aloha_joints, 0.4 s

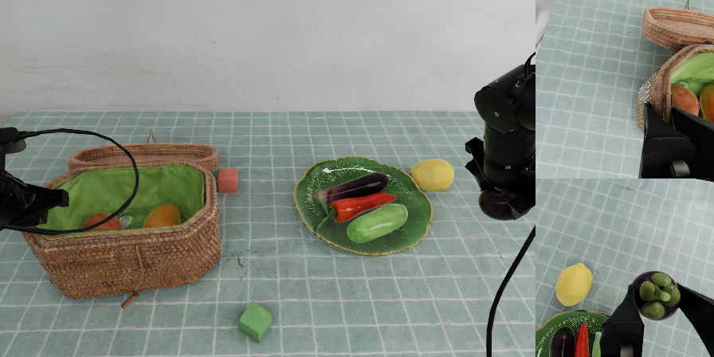R joints 6 111 -86 -29 65 89, 413 -350 111, 15 -42 -89, -94 -33 -1, 59. L joints 9 88 -55 -1 30 0, 372 361 117, 50 9 -86, 18 -98 0, 17. Camera 16 33 517, 74 -2 -68, -2 -100 1
[0.165, 1.537, -0.954, -0.023, 0.520, 0.000, 0.17, 0.113, 1.934, -1.494, -0.502, 1.133, 1.554, 0.59]

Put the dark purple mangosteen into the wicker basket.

[0.109, 1.411, -0.808, 0.108, 0.476, -0.183, 0.04, 0.114, 1.918, -1.507, -0.487, 1.149, 1.539, 0.50]
